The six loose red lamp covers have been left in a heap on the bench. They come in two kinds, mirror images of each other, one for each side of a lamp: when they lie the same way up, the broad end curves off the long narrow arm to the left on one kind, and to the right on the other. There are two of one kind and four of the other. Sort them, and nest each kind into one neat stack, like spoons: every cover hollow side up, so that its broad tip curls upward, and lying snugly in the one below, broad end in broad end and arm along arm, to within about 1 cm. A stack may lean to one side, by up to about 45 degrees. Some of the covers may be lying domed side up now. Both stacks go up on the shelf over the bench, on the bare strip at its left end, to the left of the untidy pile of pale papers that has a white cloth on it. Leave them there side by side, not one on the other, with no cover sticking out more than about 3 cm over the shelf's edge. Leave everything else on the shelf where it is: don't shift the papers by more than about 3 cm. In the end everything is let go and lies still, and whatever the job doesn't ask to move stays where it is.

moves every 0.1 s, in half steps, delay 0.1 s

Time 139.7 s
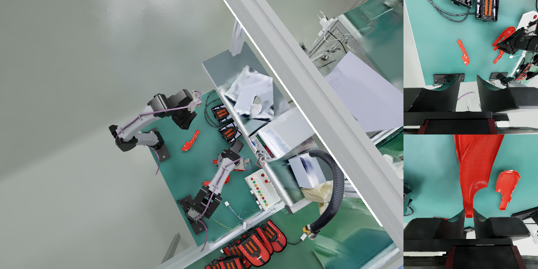C577 R524799277498600497487497401021 L482751321539592499561474425042

R501494502
R501494502
R501494502
R501494502
hold
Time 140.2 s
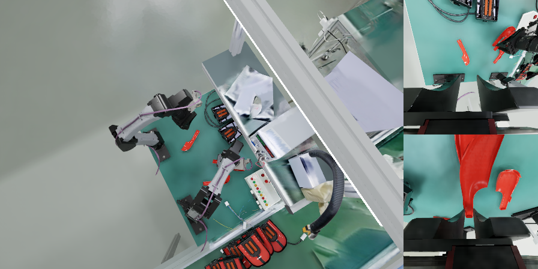C577 R524798277498600498487498401021 L482751321539592499561474425042

hold
hold
R522510495497498499490 L501510497504518500500
R545522488497494497490 L502520495510538502500
R553534487495492498490 L502534495515564505500
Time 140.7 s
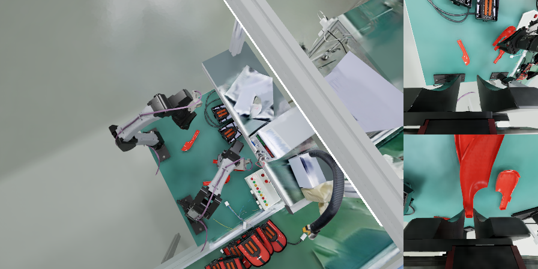C577 R525798277498600498486498401021 L482751321539592499559475423042

R550546490493490499490 L504548494518584508500
R533554495491490499490 L507558495520598507500
R523552499493490499490 L508560494524606505500
R516538498493492499490 L510562494525610503500
